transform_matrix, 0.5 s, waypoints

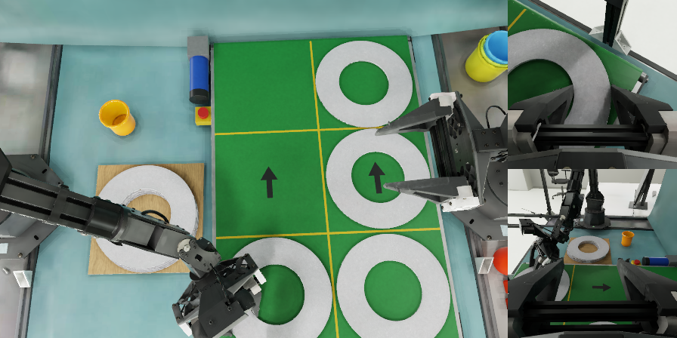R -7 -183 273, -3 99 -12, 100 3 2, 67. L -219 30 47, -59 -38 -72, -53 85 -1, 48. Camera -160 -4 769, 28 0 -96, -4 -100 -1
right matrix: -0.020 0.999 -0.027 -0.007 0.122 0.029 0.992 -0.183 0.992 0.016 -0.122 0.273; gripper: 0.067
left matrix: -0.610 -0.533 -0.586 -0.219 -0.373 0.846 -0.381 0.030 0.699 -0.014 -0.715 0.047; gripper: 0.048

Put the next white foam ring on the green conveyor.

right matrix: -0.019 0.999 -0.028 -0.007 0.120 0.030 0.992 -0.183 0.993 0.015 -0.121 0.273
left matrix: -0.610 -0.532 -0.587 -0.219 -0.372 0.846 -0.381 0.030 0.699 -0.014 -0.715 0.053; gripper: 0.058
